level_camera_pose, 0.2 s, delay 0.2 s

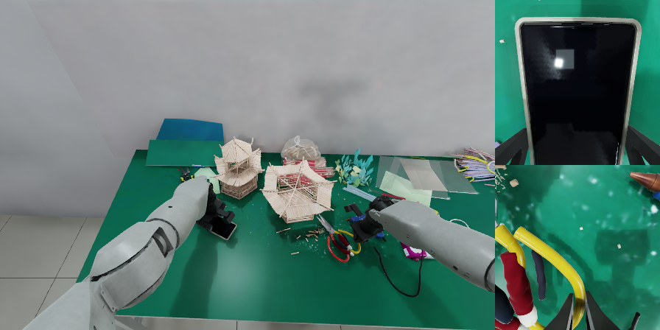R 417 875 437, -9 100 1, 92 8 39, 10. L -139 892 519, 12 99 -7, -47 0 -88, 79. Base. Camera 923, 0 73 69, 100 0 0
R604719359491600501592508539010 L465723380512599493453500412079 B500500500

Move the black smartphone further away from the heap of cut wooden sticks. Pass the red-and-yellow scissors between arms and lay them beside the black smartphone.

R597715354489599499592510539000 L461722379513599493449500414039
